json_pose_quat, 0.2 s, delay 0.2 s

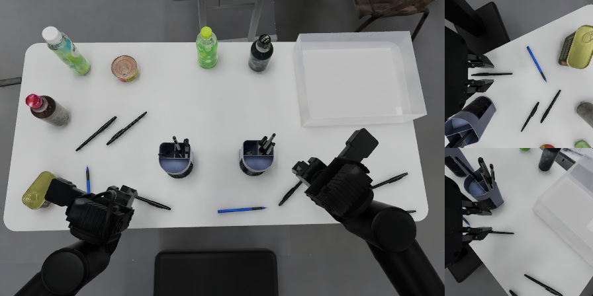R 392 -223 116, 23 4 -97, -67 -72 -18, 29. L 342 222 78, 18 -2 -98, 90 -40 17, 29. Camera 302 6 847, 22 -4 -98, -4 -100 3
{"right": {"position": [0.392, -0.223, 0.116], "rotation": [0.060, -0.923, 0.368, -0.099], "gripper": 0.029}, "left": {"position": [0.342, 0.222, 0.078], "rotation": [0.055, 0.834, 0.545, 0.070], "gripper": 0.029}}

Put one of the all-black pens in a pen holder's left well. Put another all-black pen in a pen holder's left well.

{"right": {"position": [0.384, -0.248, 0.093], "rotation": [0.061, -0.918, 0.388, -0.055], "gripper": 0.030}, "left": {"position": [0.343, 0.223, 0.078], "rotation": [0.056, 0.828, 0.555, 0.053], "gripper": 0.030}}
